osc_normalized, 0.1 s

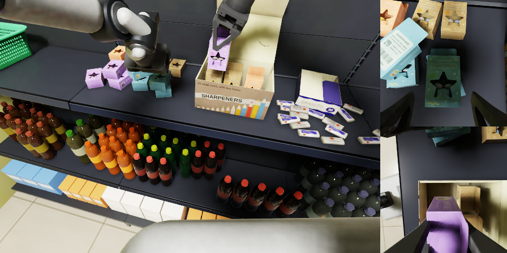R 548 -20 185, 11 33 -94, 95 -30 1, 28. L 569 151 106, 66 -12 -74, -18 -98 0, 63. Base. Camera 67 58 386, 69 -1 -73, -1 -100 0

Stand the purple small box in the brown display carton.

[0.016, -0.011, -0.086, -0.010, -0.007, -0.007, 0.45, 0.007, -0.001, -0.033, 0.004, 0.007, -0.002, -0.42, 0.000, 0.000, 0.000]
